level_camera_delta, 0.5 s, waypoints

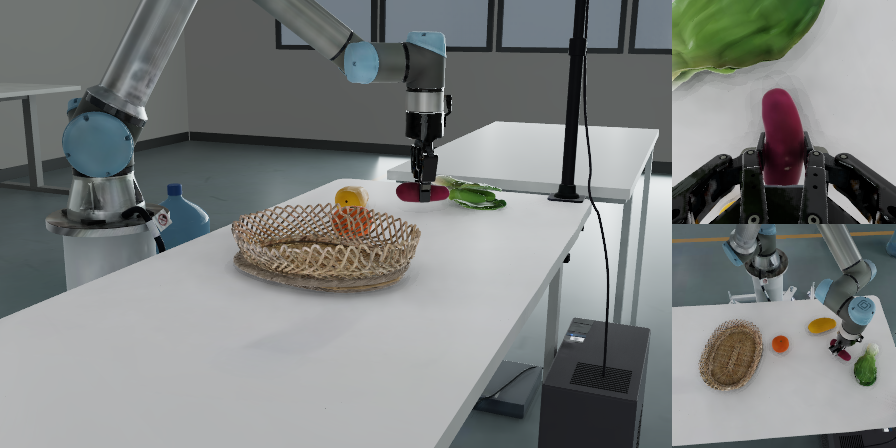R 175 328 1565, 0 100 0, 10 0 -99, 39. Camera 363, 0 24 97, 100 0 0

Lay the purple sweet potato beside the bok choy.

R499508500500500500462
